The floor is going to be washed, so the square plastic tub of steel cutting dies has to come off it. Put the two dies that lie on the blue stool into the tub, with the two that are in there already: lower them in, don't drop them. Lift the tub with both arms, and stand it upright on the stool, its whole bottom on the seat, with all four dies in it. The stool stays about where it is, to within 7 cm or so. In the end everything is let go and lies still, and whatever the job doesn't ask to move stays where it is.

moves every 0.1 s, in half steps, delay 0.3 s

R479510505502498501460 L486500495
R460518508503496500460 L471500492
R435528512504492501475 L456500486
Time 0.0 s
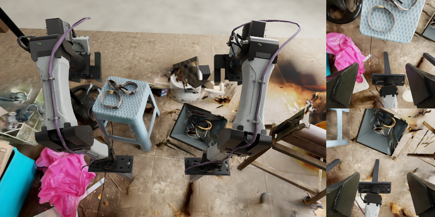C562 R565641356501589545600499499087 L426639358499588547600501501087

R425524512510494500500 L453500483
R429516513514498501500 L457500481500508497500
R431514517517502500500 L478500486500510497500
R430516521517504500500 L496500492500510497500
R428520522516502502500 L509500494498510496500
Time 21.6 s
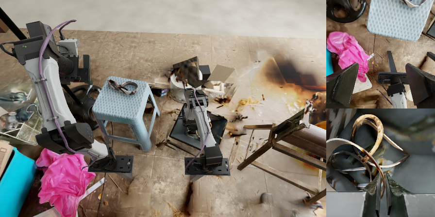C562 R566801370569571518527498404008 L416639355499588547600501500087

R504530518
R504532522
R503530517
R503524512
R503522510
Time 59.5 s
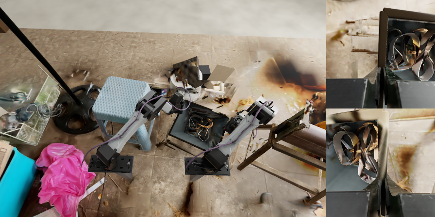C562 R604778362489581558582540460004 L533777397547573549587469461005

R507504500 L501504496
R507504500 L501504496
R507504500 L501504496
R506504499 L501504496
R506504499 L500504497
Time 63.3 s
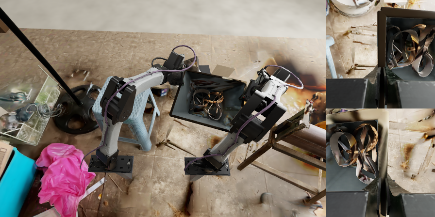C562 R600690370488582556590533470006 L525690394545573551589465470005

R396406494501500513494 L395390491505496506496
R391414490501502513494 L391398488505498506496
R401426490501502513494 L401408487508498506496
R404436490501502513494 L405420488508500506496
R404444490499502512494 L405432488509500504496
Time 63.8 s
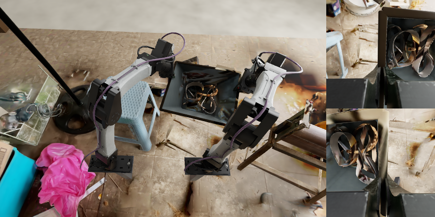C562 R587674372487582556591533473006 L511675394543574552590466475005

R408452488499504512494 L409442489508500503496
R405460485499504512494 L405452485506500505496
R401466483497504510494 L403458484505500504496
R408474480497504510494 L408468483505500504496
R405486481496504512494 L405476481504502505496
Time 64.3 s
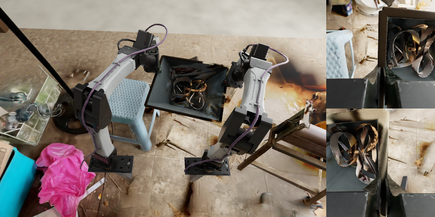C562 R570666374485581557591534476006 L494666394541574554591467476005

R405496481495504511495 L405482481505502506496
R408500483495504511495 L411486483505502506496
R409500486496504509495 L407486485505502506496
R408498488497504510495 L408482488508502506496
R413496487499504509495 L414480490508504506496
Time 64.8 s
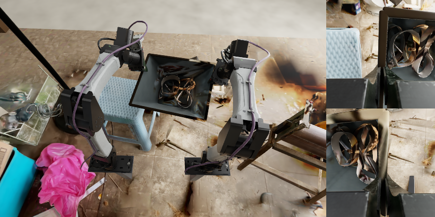C562 R553662374484581557591534477005 L477663394540574554591466478005

R411496487499504509495 L412480488508504506496
R411496487499504509495 L412480488508504506496
R416498486499504509495 L418482488508504506496
R415500488496504509495 L413482487508504506496
R412502488496502509495 L411482487508502506496
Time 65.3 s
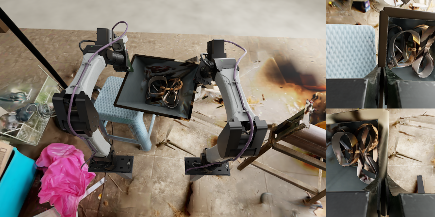C562 R536663375483581557591535478005 L459664394539574554592466480005

R417504492495502506496 L415482488507502507496
R412506496494502505496 L411482490507502507496
R410506502494502505496 L407482495507502507496
R415502505494502505496 L413480501507502507496
R415500505496504505496 L415480508510504507496
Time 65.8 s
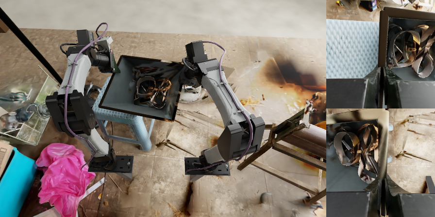C562 R519662374481580558591536479004 L443664392540574555592465480005

R418502505495506504496 L416486511508506506496
R424504502494506501496 L420492511506506505496
R420506501492506501496 L419494510504506505496
R420506499492506501496 L421494507504506505496
R425504495492506501496 L425492505504506505496
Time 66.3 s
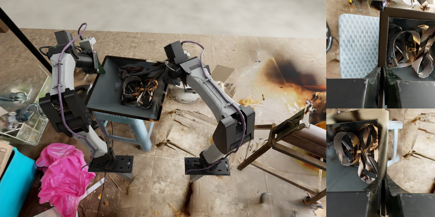C562 R502662375478579558591538482004 L425663390537574557593467483005

R449504493492506501496 L449492503505508504496
R459504488490506500496 L458494500503508502496
R468504489490508500496 L464494501503508502496
R469502492491508499496 L466494505503508502496
R471504492493508500496 L469494505503508502496
